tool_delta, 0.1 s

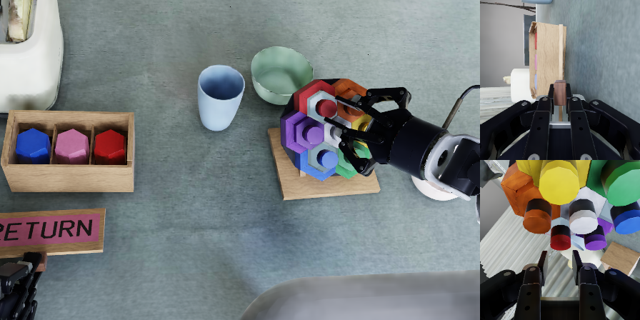R 237 685 544, -66 36 66, -39 59 -71, 33. L -181 779 314, 16 32 93, 6 94 -33, 17. Camera 845, 11 83 54, 99 -13 0

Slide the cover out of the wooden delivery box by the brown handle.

R500500500500500500499 L500508503499500502483
